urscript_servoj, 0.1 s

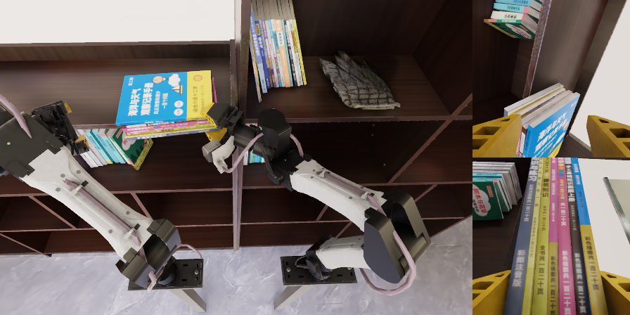R joints 36 73 49 24 -24 -93, 296 82 35, 49 87 0, -4 2 100, 64. L joints 55 71 104 -81 38 -68, 225 362 111, 81 9 -58, 54 26 80, 52. Camera -166 19 549, 56 -1 -83, -3 -100 0
servoj([0.6363, 1.2725, 0.8493, 0.4199, -0.4118, -1.6198]) # right
rq_move(82) # right
servoj([0.9601, 1.2346, 1.8169, -1.4142, 0.6687, -1.1843]) # left
rq_move(115) # left

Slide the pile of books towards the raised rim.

servoj([0.6334, 1.2761, 0.8536, 0.4216, -0.3818, -1.6193]) # right
rq_move(193) # right
rq_move(117) # left
